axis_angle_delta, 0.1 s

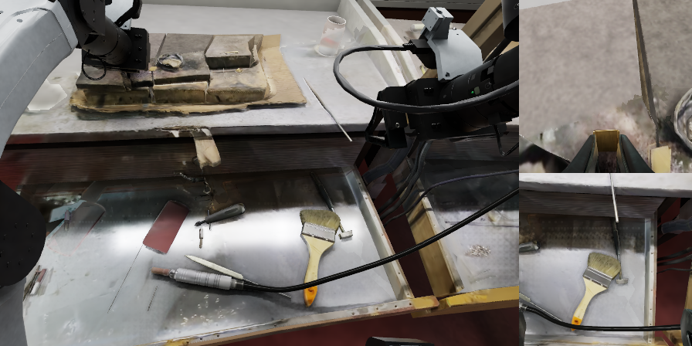R 275 -275 368, 46 1 -89, 1 -100 0, 98. L 581 105 284, 67 -13 -73, -20 -98 0, 15. Camera 57 -2 622, 55 -20 -81, -20 -97 10

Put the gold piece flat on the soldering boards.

right position: 0.0 0.0 0.0; rotation: 0.25 -0.82 -0.52 0.1
left position: 0.1 0.0 0.3; rotation: -0.19 -0.98 -0.02 0.6; gripper: 0.0
